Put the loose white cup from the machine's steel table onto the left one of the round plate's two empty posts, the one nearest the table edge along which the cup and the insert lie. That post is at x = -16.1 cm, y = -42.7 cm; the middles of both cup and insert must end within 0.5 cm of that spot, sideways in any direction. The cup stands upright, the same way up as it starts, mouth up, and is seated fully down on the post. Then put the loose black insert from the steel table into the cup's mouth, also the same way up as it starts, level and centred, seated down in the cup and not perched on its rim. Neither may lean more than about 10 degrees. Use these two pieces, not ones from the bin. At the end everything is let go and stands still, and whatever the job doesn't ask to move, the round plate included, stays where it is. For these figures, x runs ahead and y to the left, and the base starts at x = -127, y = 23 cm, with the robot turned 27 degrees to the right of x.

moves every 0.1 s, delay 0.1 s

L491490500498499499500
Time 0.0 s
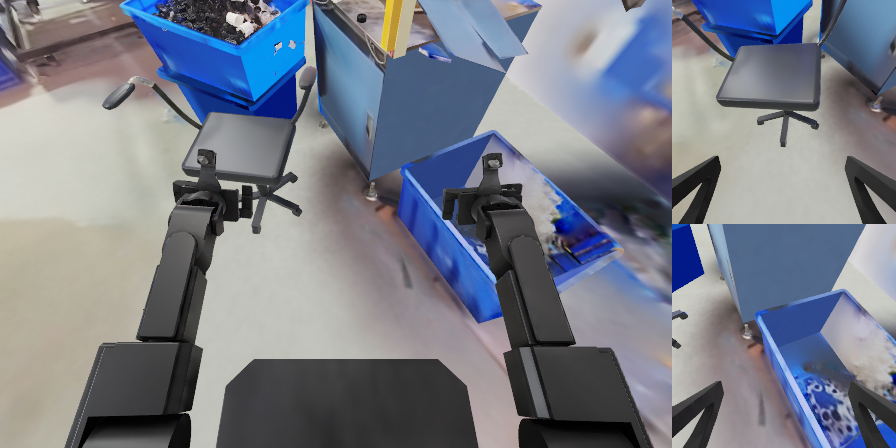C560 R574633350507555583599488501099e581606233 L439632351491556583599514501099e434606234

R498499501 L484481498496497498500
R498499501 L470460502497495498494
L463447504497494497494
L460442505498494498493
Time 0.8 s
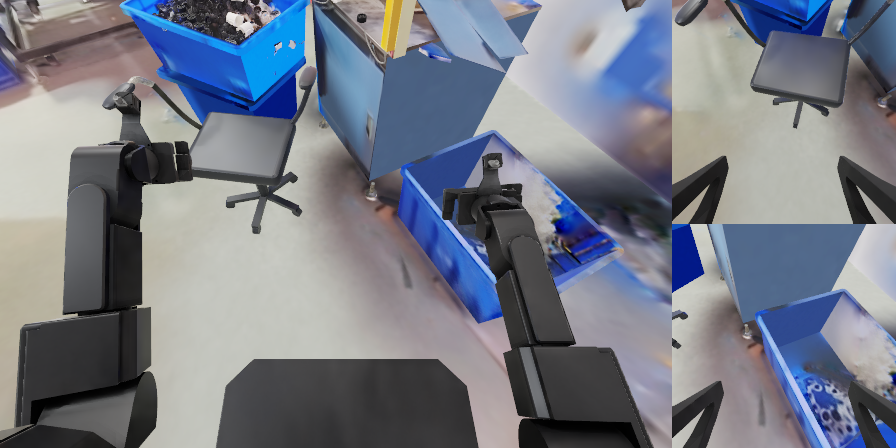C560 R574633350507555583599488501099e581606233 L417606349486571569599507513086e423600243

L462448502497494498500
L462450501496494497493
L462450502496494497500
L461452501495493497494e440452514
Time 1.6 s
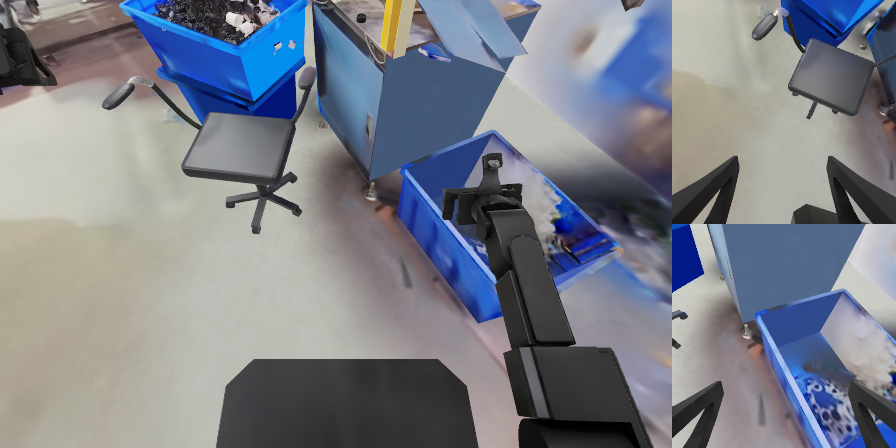C560 R574633350506555583599488501099e581606233 L388566349484582555596499529068e385563254

L462464499490494499500e469420500
L468478497494494502500
L483496497497496502500
L501514499496500500500
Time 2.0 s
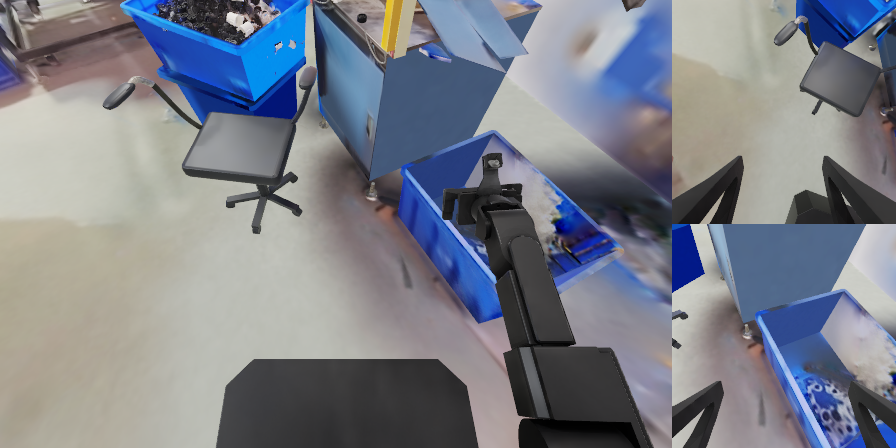C560 R574633350506555583599488501099e581606233 L376550349483586548594499535062e374538254

L503512501497501500500
L503511501
L503511501
L502509500
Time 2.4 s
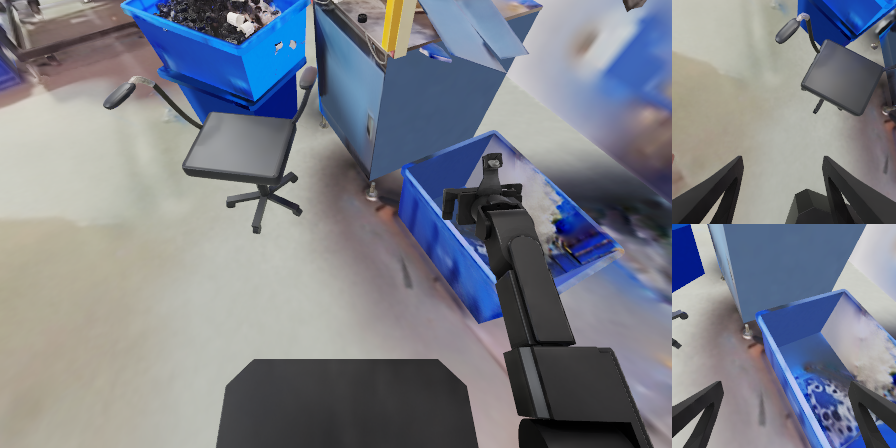C560 R574633350507555583599488501099e581606233 L376552349483586547594499535062e374538254

L500504500
hold
hold
hold
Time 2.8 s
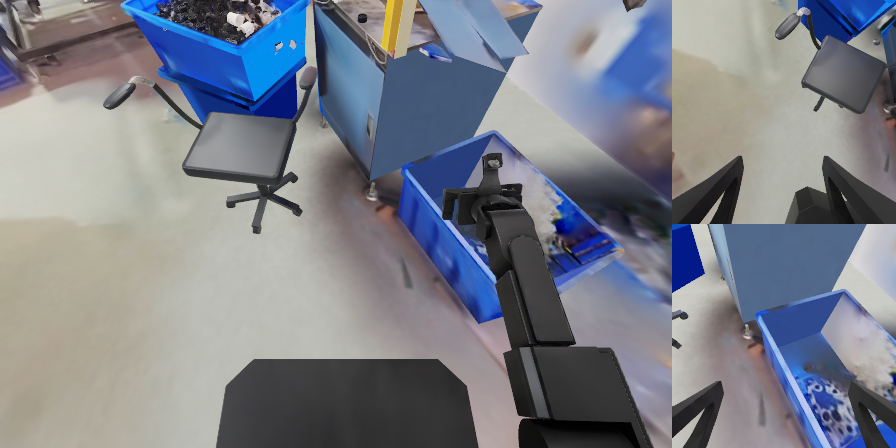C560 R574633350507555583599488501099e581606233 L377554349483587546594500535062e374539255

hold
B504502494
B509505490
B513507486
B517509484
B518509483
B519510483
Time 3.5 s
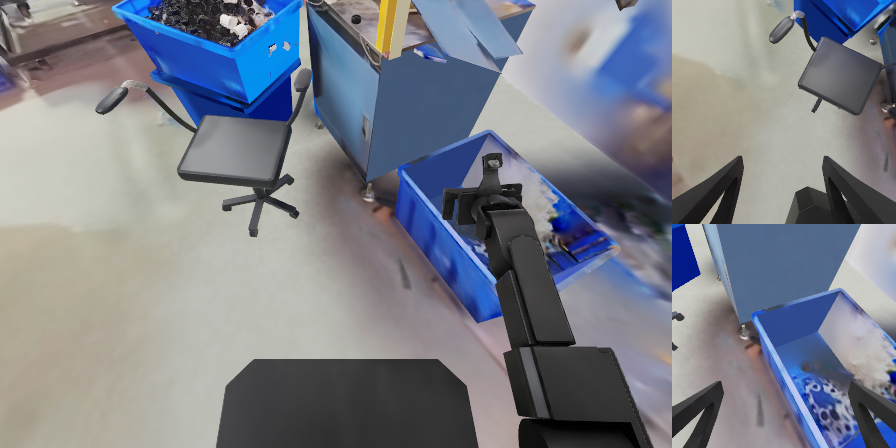C560 R575633351507555583599488500099e581606233 L377554350483587546594500534062e374539256

B519510483
B519510483
B519510483
B518510483
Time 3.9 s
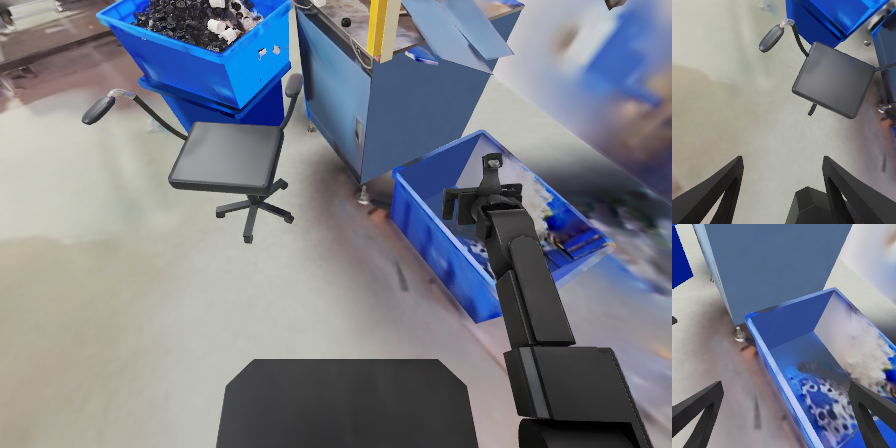C560 R573633348507555583599488499099e579607231 L376555349484587546594500534062e372540254

B518510483
B518510484
B518510483
B519510483
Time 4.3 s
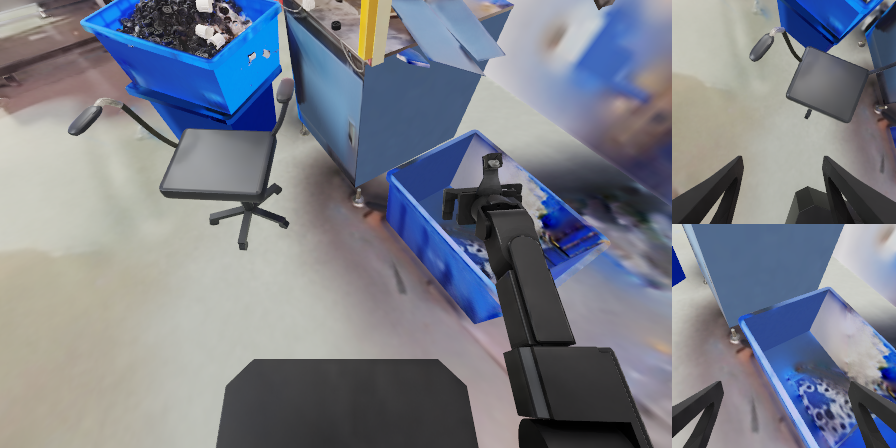C560 R572637348507555583599488500099e579611231 L374558347483587546594500534062e372543253

B519510483
B519509483
B518509484
B518510484
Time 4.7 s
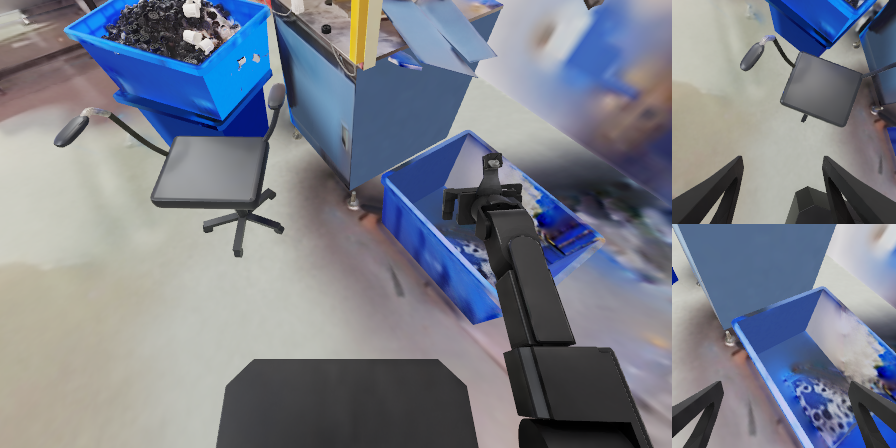C560 R573631351507555583599488499099e578604234 L375552352484587546594500534062e372537257

B518510484
B518510483
B519510483
B519510483
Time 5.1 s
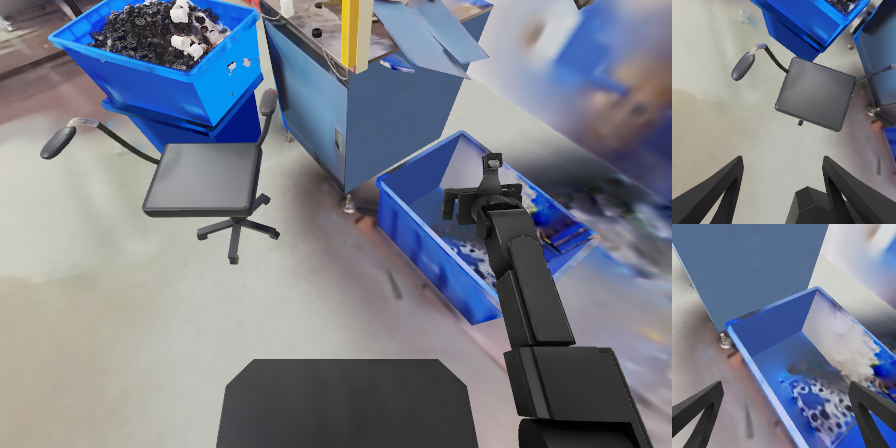C560 R571634344507555583599488500099e577607227 L374555344484587546594500534062e371540250

B519510483
B518510483
B518510483
B518510484
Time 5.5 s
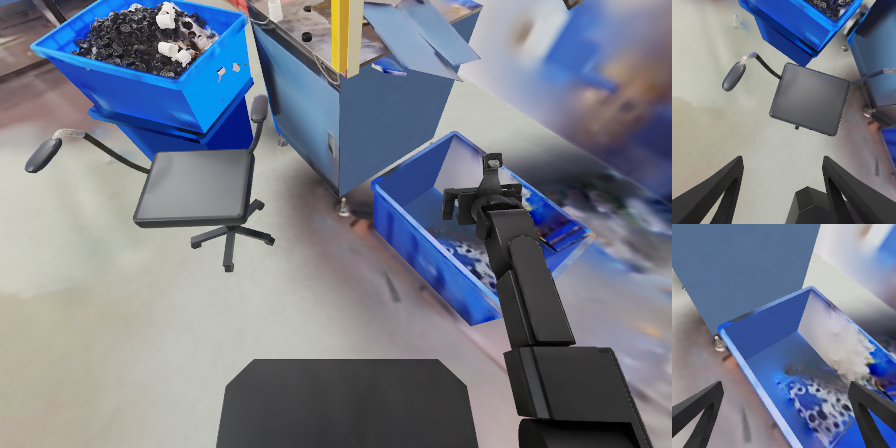C560 R573634348507555583599488500099e579608231 L375555348483587546594500534062e372540254

B518510484
B518510484
B518510483
B518510483
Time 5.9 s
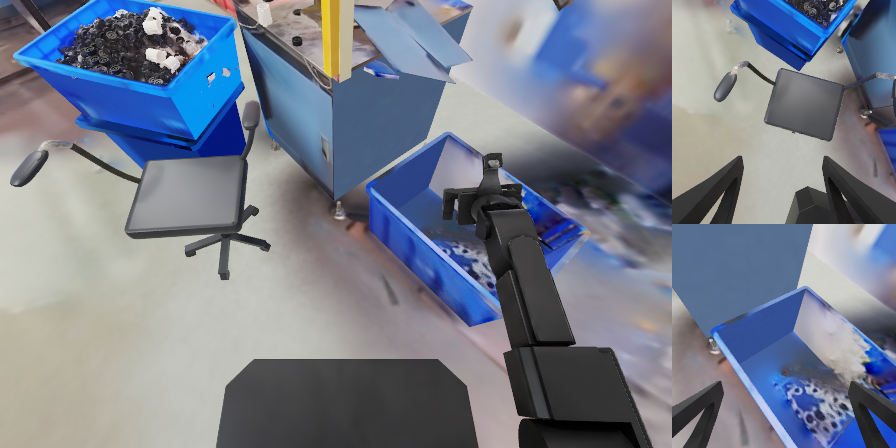C560 R572634347507555583599488499099e578607230 L375555348484587546594500534062e371540254

B519510483
B519510483
B519510483
B518510483
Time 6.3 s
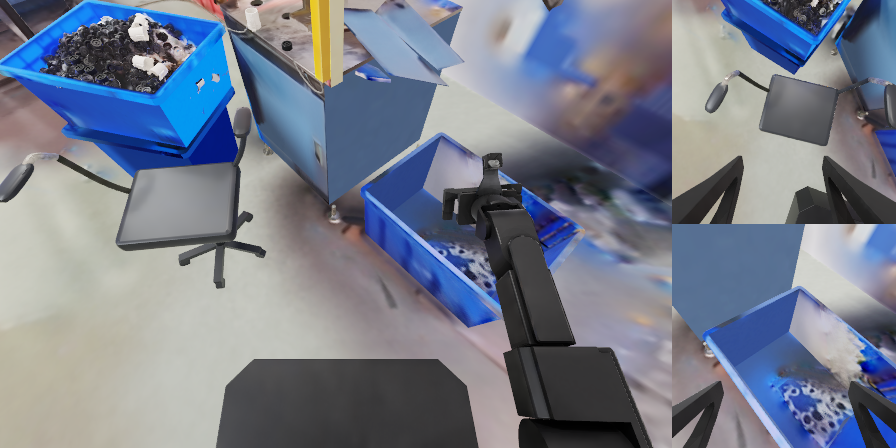C560 R574633349507555583599488500099e579607232 L376555350484587546594500534062e373540255

B518510484
B518510484
B518510484
B518510483
